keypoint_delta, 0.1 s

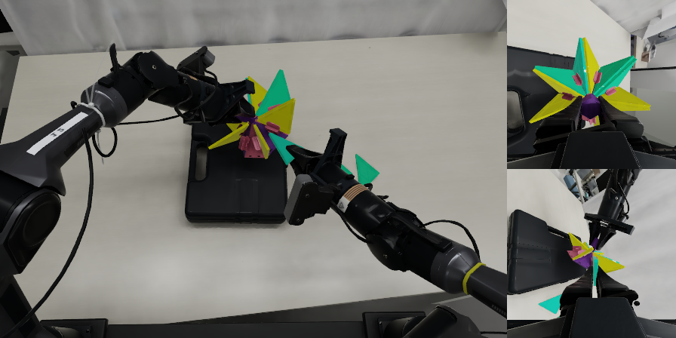R 93 548 303, -55 33 77, 19 -84 50, 4. L 4 577 405, 68 70 22, 72 -69 -5, 26. Camera 762, 4 90 44, 100 -4 0

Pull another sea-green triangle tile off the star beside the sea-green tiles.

R539502466507484512506490505 L500500501480520502517484500
